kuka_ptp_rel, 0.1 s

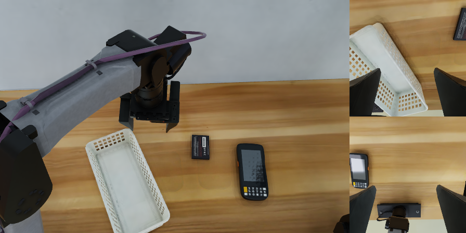R joints -11 85 110 -87 -5 -9, 276 -375 314, 48 -1 -88, -1 -100 0, 87. L joints -42 108 99 -69 -9 -35, 285 88 149, 25 0 -97, -10 -100 -2, 78. Camera -64 74 723, 54 -7 -84, -7 -100 3

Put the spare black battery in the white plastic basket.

L: PTP_REL {A1 -1.15, A2 2.40, A3 1.90, A4 0.11, A5 -0.13, A6 -1.02}
L: GRIP(76.7)
